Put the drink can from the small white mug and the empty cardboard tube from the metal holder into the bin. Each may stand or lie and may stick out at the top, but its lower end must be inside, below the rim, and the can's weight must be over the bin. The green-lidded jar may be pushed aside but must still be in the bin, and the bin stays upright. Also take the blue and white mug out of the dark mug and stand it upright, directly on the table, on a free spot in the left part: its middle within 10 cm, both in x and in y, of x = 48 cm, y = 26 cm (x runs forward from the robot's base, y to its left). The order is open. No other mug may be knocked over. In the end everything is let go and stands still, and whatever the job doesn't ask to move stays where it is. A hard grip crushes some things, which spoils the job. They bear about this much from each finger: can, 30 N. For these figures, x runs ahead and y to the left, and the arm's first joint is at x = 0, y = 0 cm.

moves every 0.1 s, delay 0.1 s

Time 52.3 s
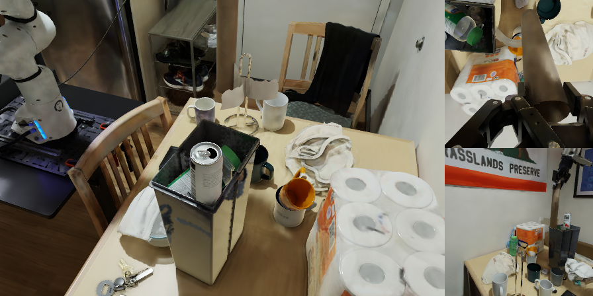C545 R505567432532594485538502593047e382553481

R492501461503504499490
R494501460502504499490
R496500459502504498490
R498499461502503498490
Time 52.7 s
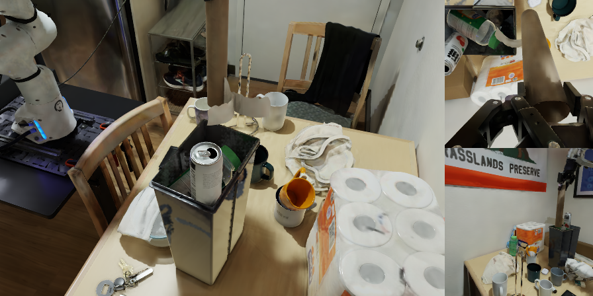C545 R500568417530594481547503588047e382554478

R500498465502502498490
R502497471502501498490
R505497482
R506497486502498499490
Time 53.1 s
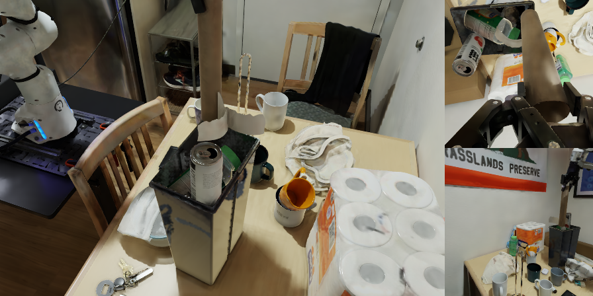C545 R497568407529593479552502585047e383555476

R506497488502498499490
R504497489503498499490
R503497490503498499490
R502497492503498499490
